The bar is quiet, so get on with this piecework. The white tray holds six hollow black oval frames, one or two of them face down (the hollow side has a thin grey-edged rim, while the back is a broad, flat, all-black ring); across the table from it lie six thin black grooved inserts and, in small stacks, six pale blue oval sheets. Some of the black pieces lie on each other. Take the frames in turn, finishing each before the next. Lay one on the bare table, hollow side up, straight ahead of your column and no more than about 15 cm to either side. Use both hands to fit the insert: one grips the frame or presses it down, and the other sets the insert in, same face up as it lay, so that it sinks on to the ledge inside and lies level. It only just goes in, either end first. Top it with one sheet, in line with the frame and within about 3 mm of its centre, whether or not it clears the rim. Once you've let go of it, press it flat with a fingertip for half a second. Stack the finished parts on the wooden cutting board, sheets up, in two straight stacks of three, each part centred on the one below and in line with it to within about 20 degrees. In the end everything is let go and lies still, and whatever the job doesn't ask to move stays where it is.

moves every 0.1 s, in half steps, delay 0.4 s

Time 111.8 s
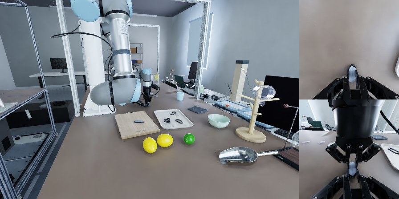C517 R492616563573557538546500411029 L496615566500600500548500412025

L500502500500498500514
L500500500500498500509
L500500500500498500509
L500500500500500500509
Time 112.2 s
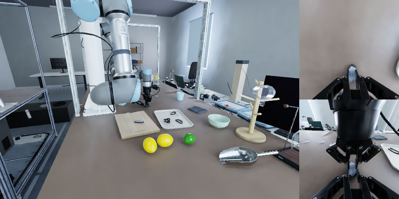C517 R492616563573557538546500411029 L497615566500600500548500412025

L500496500500500500505
L500492500
L500490500500500500466
L500490500500500500466
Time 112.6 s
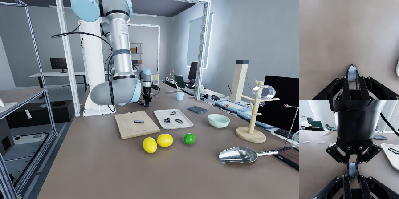C517 R492616563573557538546500411029 L497616566500600500549500413031

L501492502500500500466
L501494502
L501498502500500500480
L504502502500500500494
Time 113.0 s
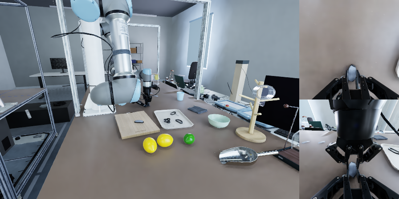C517 R492616563573557538546501411029 L496615566500600500549500413033

L505504501
L505506501
L506506499
L503506498
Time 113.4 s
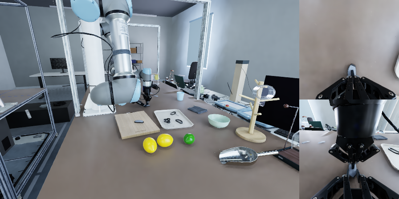C517 R492616563573557538546501411029 L496614565500600500549500413000

L502506499
L501506502
L499506503
L498508504
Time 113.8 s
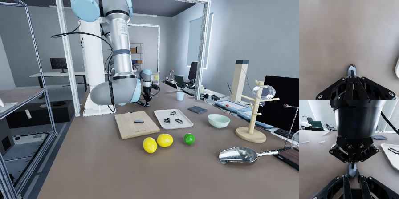C517 R492616563573557538546501411029 L497615566500600500549500413000

L496508505
L495510508
L494510506
L496508505
L497506502
L497506502
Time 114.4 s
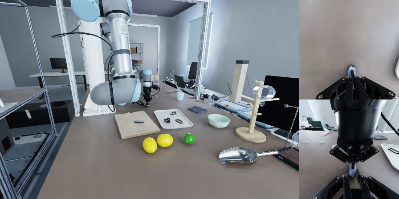C517 R492616563573557538546501411029 L497616566501600500549500413000

L497504502
L497504502
L497504502
L497504502
L497504502
L497504502
L497504502
L497504502
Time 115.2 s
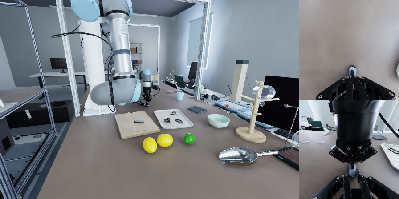C517 R492616563573557538546501411029 L497616566501600500549499413000

L497504502
L497504502
L497504502
L497504502
L497504502
L497504502
L497504502
L498500501
L499498498
L500486500501500502540
L498474501501500502540
L498462501501500502540
L500452500500500500540
L502450503500500500532
L502462503500500500518
L502472503500500500506
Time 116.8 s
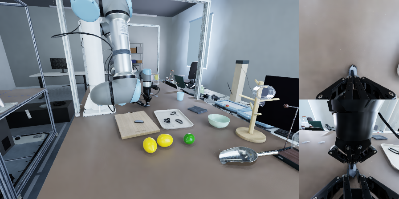C517 R492616563573557538546501411029 L496615566500600500549500413013

L501484502500500500505
L503490501
L503494501
L503494501
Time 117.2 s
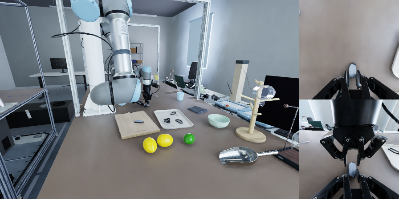C517 R492616563573557538546501411029 L496610566500600501549500413042

L503496501
L503496501
hold
hold
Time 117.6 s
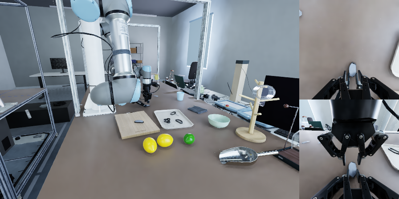C517 R492616563573557538546501411029 L496609566500600501549500413046

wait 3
L502500499
L503502498496502498500
L510504497492506495500
L514504496488512491500
L521508499483518487500
L526506501478524483500
L529504502474528480500
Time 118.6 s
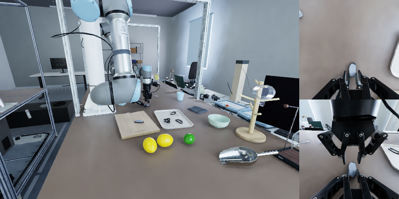C517 R492616563573557538546501411029 L496608566500600500549500413046

L532500502471532475500
L533494504468538470500
L532488507466542467500
L529478510463546461500
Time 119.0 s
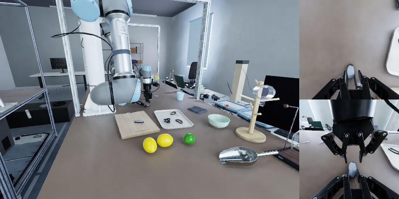C517 R492616563573557538546501411029 L499609566505600493543492410046

L525468515463548457500
L519456521463550452500
L510446529462552448500
L503434536462554444500
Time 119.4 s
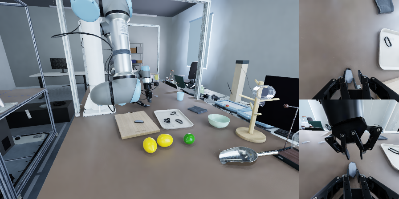C517 R492616563573557538546501411029 L503608566516596477524473407046

L492422545462554439500
L479412552462554436500
L467402562462554432500
L455394569464552431500
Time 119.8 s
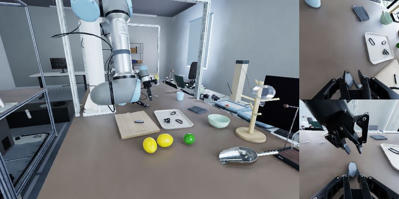C517 R492616563573557538546501411029 L506604568526588460501458409046

L442388579466550427500
L430384586468548426500
L421382594470546425500
L410380600470544425500
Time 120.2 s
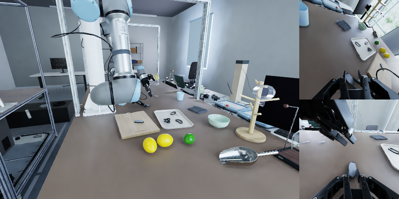C517 R492616563573557538546501411029 L504592574536569437465448422046

L402382602471540427500
L397384605471536427500
L393390605474532429500
L393396605476530433500
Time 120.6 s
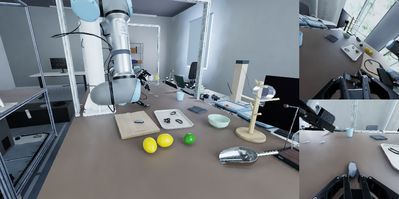C517 R492616563573557538546501411029 L497580582540550423439452437046

L393404603478526436500
L398412598480522442500
L404422589481520448500
L413434582482516455500
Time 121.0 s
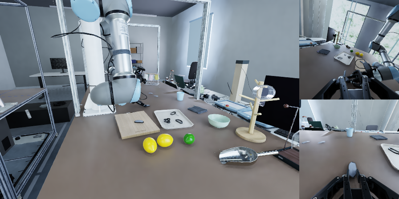C517 R492616563573557538546501411029 L485566594539528412417468454046

L425446570486514462500
L440458556489510469500
L456470540491508477500
L471482526496504486500
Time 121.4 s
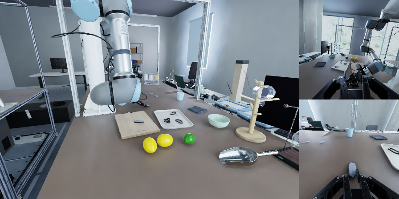C517 R492616563573557538546501411029 L472554607534509406407488465046

L483490515498502492500
L492496510
L494498506
L498498504
